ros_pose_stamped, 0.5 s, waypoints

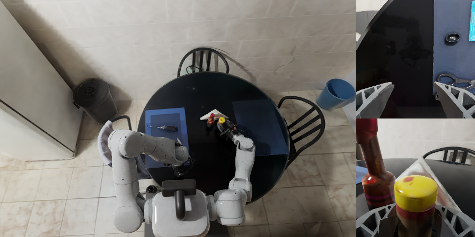R 584 -316 57, 85 48 -22, 49 -87 -1, 41. L 258 3 121, 1 0 -100, 100 0 1, 52. Camera -80 -9 1356, 48 0 -88, -5 -100 -2
right_pose: {position: {x: 0.5840, y: -0.3161, z: 0.0565}, orientation: {x: -0.756, y: -0.193, z: -0.605, w: 0.160}}
right_gripper: {position: 0.0408}
left_pose: {position: {x: 0.2585, y: 0.0030, z: 0.1212}, orientation: {x: 0.706, y: 0.708, z: 0.004, w: 0.001}}
left_gripper: {position: 0.0522}

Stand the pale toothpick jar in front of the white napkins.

right_pose: {position: {x: 0.5922, y: -0.3134, z: 0.0452}, orientation: {x: -0.755, y: -0.172, z: -0.616, w: 0.144}}
right_gripper: {position: 0.0280}
left_pose: {position: {x: 0.2586, y: 0.0032, z: 0.1212}, orientation: {x: 0.706, y: 0.708, z: 0.004, w: 0.001}}
left_gripper: {position: 0.0528}
